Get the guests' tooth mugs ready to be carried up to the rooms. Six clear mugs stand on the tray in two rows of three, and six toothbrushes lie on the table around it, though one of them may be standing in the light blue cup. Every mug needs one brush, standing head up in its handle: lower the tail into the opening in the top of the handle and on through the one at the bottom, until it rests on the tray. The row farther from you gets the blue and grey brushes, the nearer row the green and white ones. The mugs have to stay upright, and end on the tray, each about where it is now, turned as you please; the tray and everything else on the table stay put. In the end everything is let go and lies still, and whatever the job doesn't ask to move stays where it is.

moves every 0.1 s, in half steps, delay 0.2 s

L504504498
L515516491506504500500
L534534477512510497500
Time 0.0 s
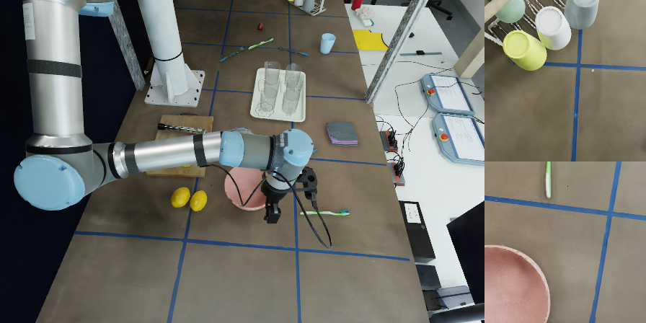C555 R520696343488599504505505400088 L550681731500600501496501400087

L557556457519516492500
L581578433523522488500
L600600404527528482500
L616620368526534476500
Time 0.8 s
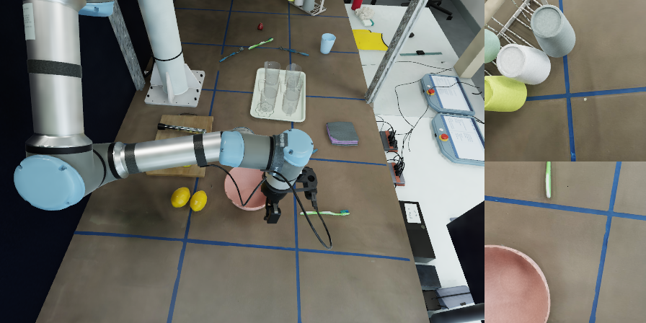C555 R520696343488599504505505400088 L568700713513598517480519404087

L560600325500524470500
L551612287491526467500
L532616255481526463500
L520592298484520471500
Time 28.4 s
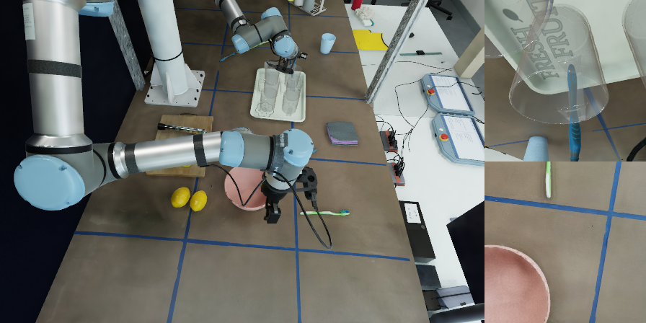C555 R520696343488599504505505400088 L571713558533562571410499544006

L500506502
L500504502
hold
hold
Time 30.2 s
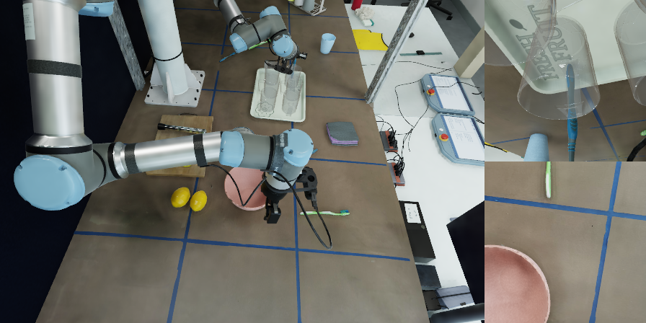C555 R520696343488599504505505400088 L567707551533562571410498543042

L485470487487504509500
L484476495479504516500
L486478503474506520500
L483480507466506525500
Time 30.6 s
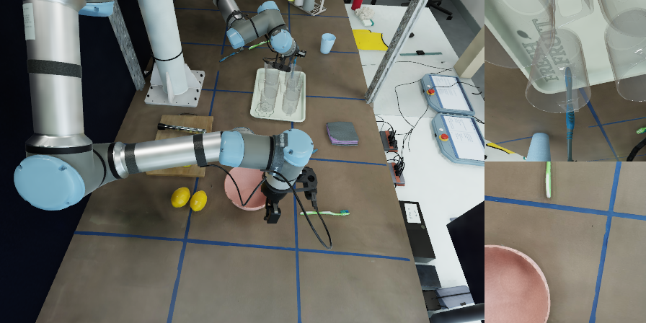C555 R520696343488599504505505400088 L565703547532566568411498545042

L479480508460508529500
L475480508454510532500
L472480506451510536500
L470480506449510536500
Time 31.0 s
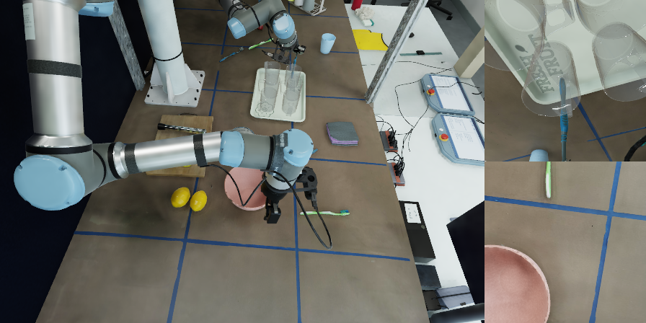C555 R520696343488599504505505400088 L562701548526578557412495548042

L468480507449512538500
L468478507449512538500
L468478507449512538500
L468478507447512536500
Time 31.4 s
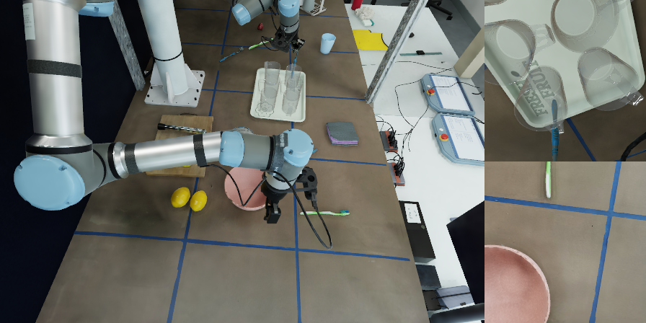C555 R520696343488599504505505400088 L558699548515591538416492553042

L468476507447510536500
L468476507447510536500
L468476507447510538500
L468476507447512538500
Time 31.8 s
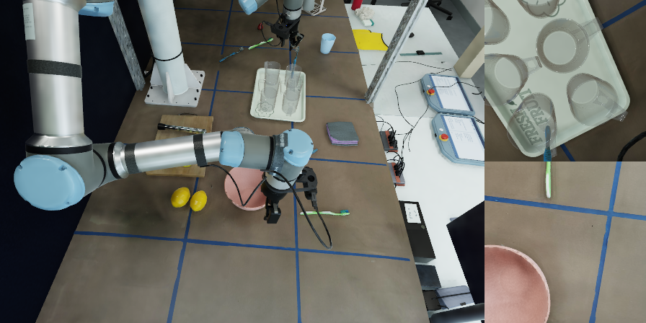C555 R520696343488599504505505400088 L554696549501599517419491558042

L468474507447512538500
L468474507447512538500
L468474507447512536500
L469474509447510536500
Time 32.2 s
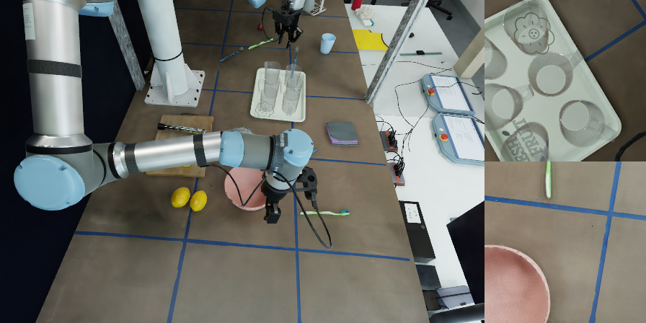C555 R520696343488599504505505400088 L550694549485599495424492564042

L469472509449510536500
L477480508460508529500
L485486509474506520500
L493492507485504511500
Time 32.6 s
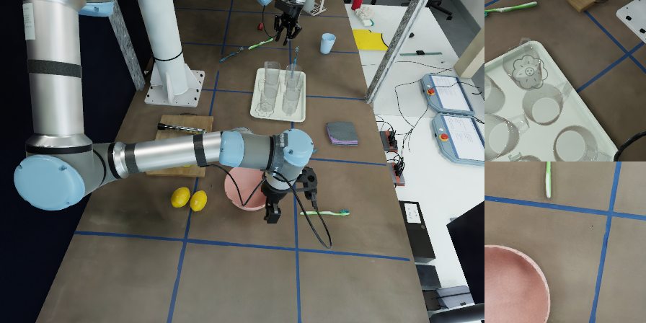C555 R520696343488599504505505400088 L546691549470592475428495569042

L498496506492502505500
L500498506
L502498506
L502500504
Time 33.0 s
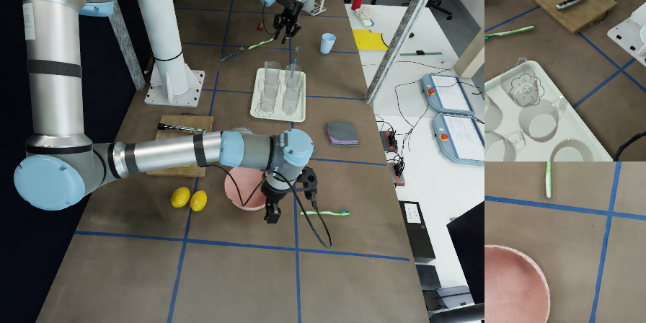C555 R520696343488599504505505400088 L545690550465589470429496570042

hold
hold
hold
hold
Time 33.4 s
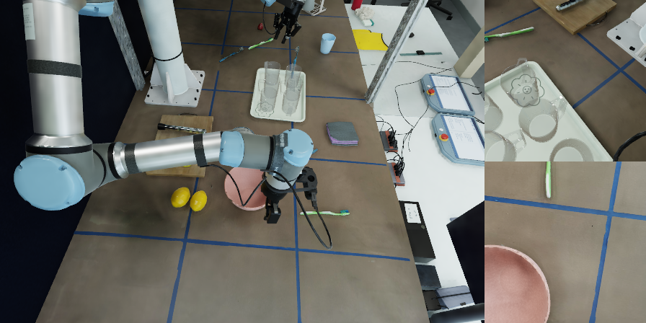C555 R520696343488599504505505400088 L545690550465589470429496570042

L498508504
L490530519
L473564540498502502500
L451602568496504502500
L428638596494506504500
L404664626492508505500
L378678652490508505500
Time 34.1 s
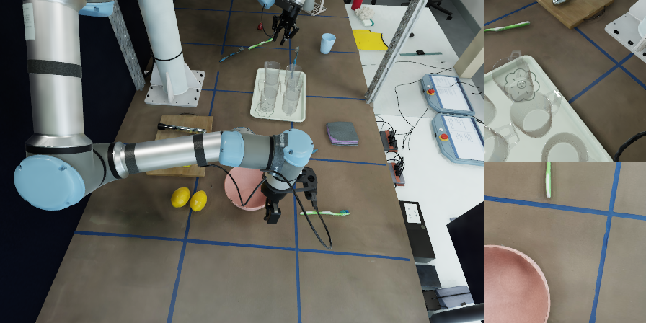C555 R520696343488599504505505400088 L542699556465588469429496571042

L398640625492506505500
L381638640492506505500
L366630655490508505500
L348628675491508507500
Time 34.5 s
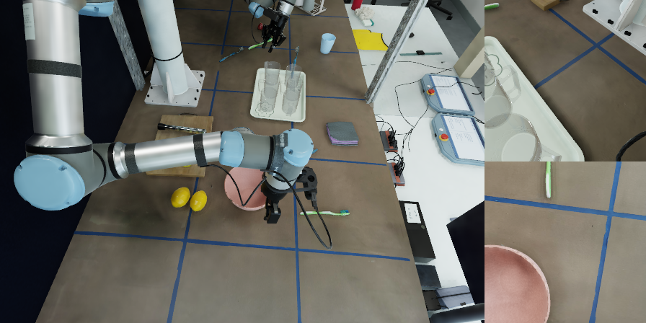C555 R520696343488599504505505400088 L530718573462587467431497573042

L375598643492506505500
L368584647490506505500
L369570645490506505500
L369558643491506507500
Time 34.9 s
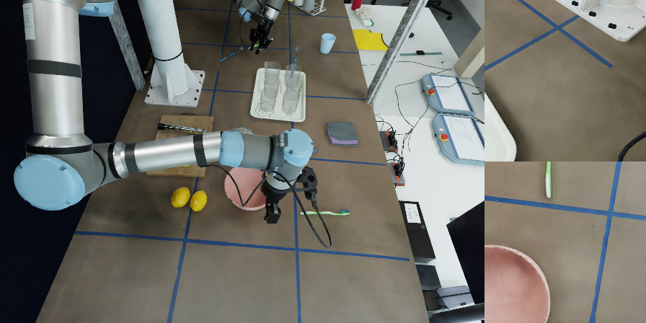C555 R520696343488599504505505400088 L515732592460585466433498574042

L380546632493504507500
L404532602494504504500
L435518567
L459510539
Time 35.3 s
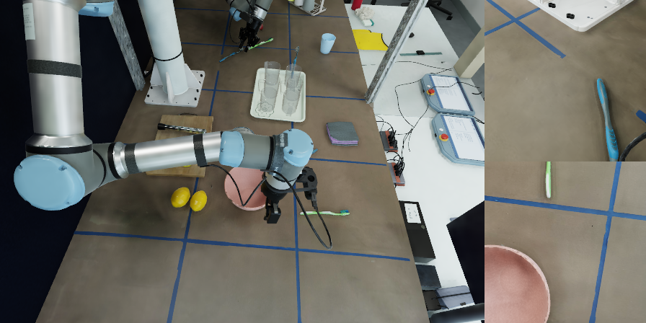C555 R520696343488599504505505400088 L500739608457583463435500576042

L477504518
L487502507
L492500503
L494500500
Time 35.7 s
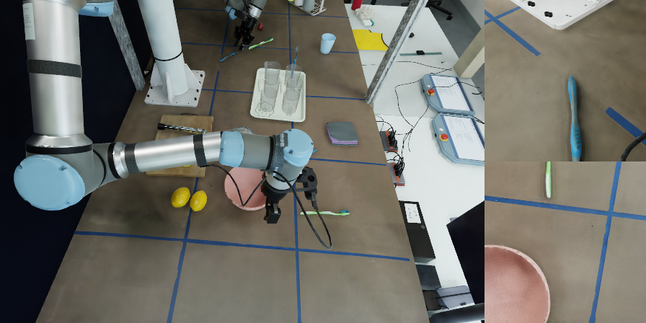C555 R520696343488599504505505400088 L496740613457582463435500576042

L496500498
hold
hold
hold
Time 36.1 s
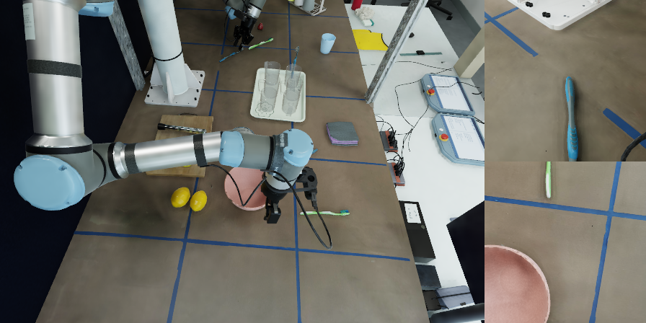C555 R520696343488599504505505400088 L495740613456582463435500576042

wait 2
L502500500500500500492
L502502500500500500492
L502506500500500500492
L502508500
L502510502
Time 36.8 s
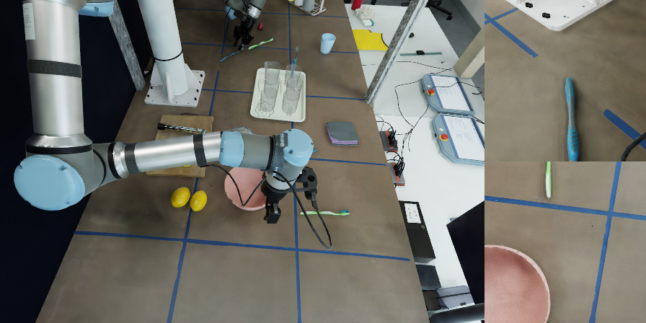C555 R520696343488599504505505400088 L495740613456582463436500576035

L500510502
L500510502
L500510502
L500510500
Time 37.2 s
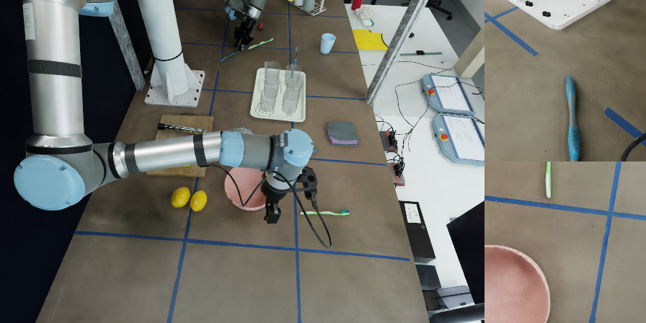C555 R520696343488599504505505400088 L495741613456582463436500576033

L500510500
L500510500
L500510502
L500510502
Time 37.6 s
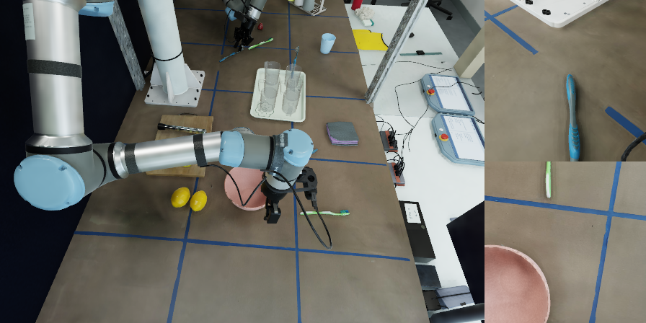C555 R520696343488599504505505400088 L495742613456582463436500576033

L500510502
L500510502
L498510502
L498508502
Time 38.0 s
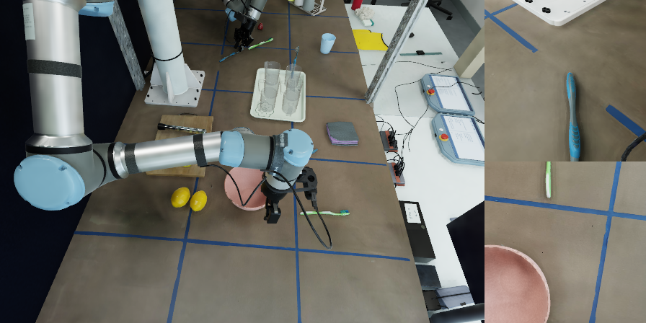C555 R520696343488599504505505400088 L495743613456582463436500576033

L498508500500498500484
L500508500500498500484
L500508500500498500484
L500508502
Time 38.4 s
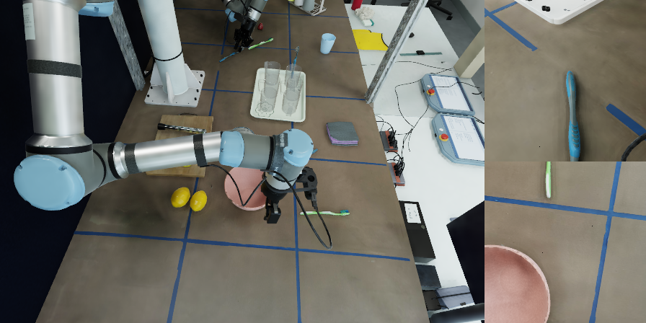C555 R520696343488599504505505400088 L495744613456582463435500576033

L500508502
L500510502
L500510502
L500510502
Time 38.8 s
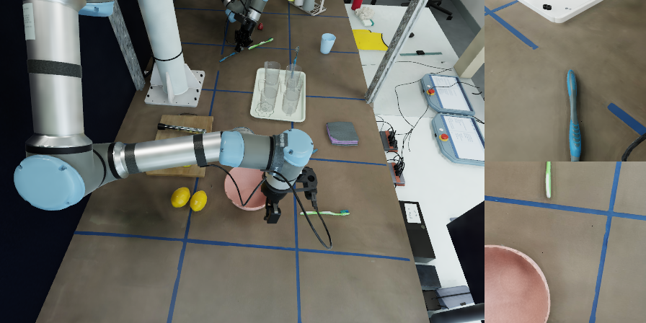C555 R520696343488599504505505400088 L495745613457582463435500576017

L500510502
L498510500
L498510500
L498510500
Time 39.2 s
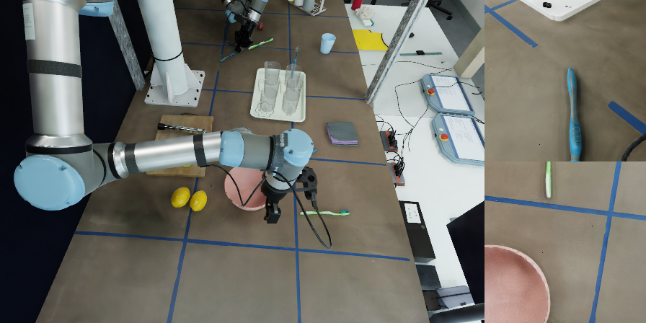C555 R520696343488599504505505400088 L495746613457582463435500576017

L500510502
L500510502
L500508502
L500506502500500500482
